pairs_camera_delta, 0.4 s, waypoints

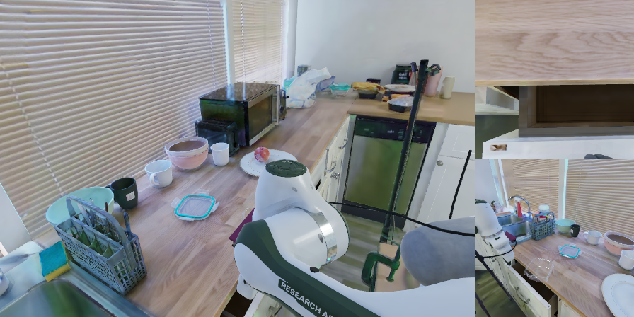R 57 298 617, -7 84 54, 52 -43 74, 0. Camera 813, -5 -89 -46

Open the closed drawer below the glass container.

position x=-29 y=+9 z=+4 rotation rx=+0.6 ry=-2.0 rz=-0.1
